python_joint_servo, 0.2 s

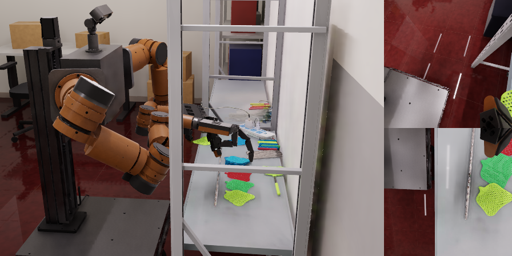R joints 149 -94 10 79 -26 -108 -100, 487 -158 143, 0 0 -100, -76 65 0, 112, tips -94 -59 161, -150 -178 146, -125 -198 142, -37 -90 43, -19 -109 34. L joints -90 -87 -27 102 -104 113 -73, 314 362 16, -10 6 -99, 51 86 0, 107, tips -94 60 160, -144 172 145, -121 194 143, -37 90 42, -18 109 34. Camera 508 -1777 851, -9 93 -34, 100 10 0
right.servo_j([2.598, -1.638, 0.177, 1.386, -0.456, -1.879, -1.738])
right.gripper.move(0.112)
right.move_thumb(-0.094, -0.059, 0.161)
right.move_index(-0.150, -0.178, 0.146)
right.move_middle(-0.125, -0.198, 0.142)
right.move_ring(-0.037, -0.090, 0.043)
right.move_little(-0.019, -0.109, 0.034)
left.servo_j([-1.570, -1.517, -0.477, 1.777, -1.806, 1.968, -1.277])
left.gripper.move(0.107)
left.move_thumb(-0.094, 0.060, 0.160)
left.move_index(-0.144, 0.172, 0.145)
left.move_middle(-0.121, 0.194, 0.143)
left.move_ring(-0.037, 0.090, 0.042)
left.move_little(-0.018, 0.109, 0.034)

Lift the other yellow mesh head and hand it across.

right.gripper.move(0.111)
right.move_thumb(-0.094, -0.059, 0.160)
right.move_index(-0.151, -0.179, 0.145)
right.move_middle(-0.126, -0.199, 0.142)
right.move_little(-0.019, -0.109, 0.035)
left.servo_j([-1.571, -1.515, -0.478, 1.763, -1.803, 1.966, -1.284])
left.gripper.move(0.106)
left.move_thumb(-0.094, 0.059, 0.160)
left.move_ring(-0.037, 0.090, 0.043)
left.move_little(-0.019, 0.109, 0.034)
